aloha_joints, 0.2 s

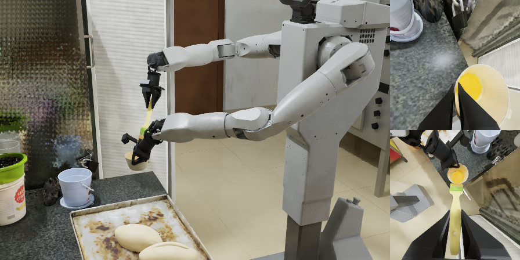R joints -58 -69 60 91 -30 -48 57, 634 -376 299, 25 36 -90, 81 -59 -1, 22. L joints 58 -1 -73 -46 88 37 -24, 754 -214 103, 45 -38 -81, -38 -90 22, 8. Torso joints -200. Base. Camera 1110 1569 909, -32 -88 -34, -94 34 0
[1.008, -0.014, -1.282, -0.801, 1.530, 0.638, -0.417, 0.09, -1.009, -1.199, 1.047, 1.593, -0.521, -0.838, 1.000, 0.25, -0.200, 0.000, 0.000, 0.000]

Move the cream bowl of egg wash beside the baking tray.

[1.008, -0.017, -1.282, -0.799, 1.530, 0.638, -0.415, 0.00, -1.009, -1.199, 1.047, 1.593, -0.521, -0.838, 1.000, 0.00, -0.200, 0.000, 0.000, 0.001]
